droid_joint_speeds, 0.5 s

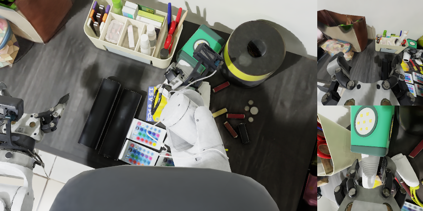R joints -85 -102 72 -90 -69 45 33, 448 -66 42, 63 1 -77, -49 -77 -41, 66. L joints 127 -79 -94 -136 79 -3 -15, 355 252 251, 96 -12 -26, -12 -99 0, 120. Camera 188 -9 1065, 17 0 -99, 2 -100 0

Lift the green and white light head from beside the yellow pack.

[0.02, -0.01, 0.02, 0.07, 0.03, -0.02, -0.05, 0.46, 0.00, 0.00, 0.00, 0.00, 0.00, 0.00, 0.00, 0.00]
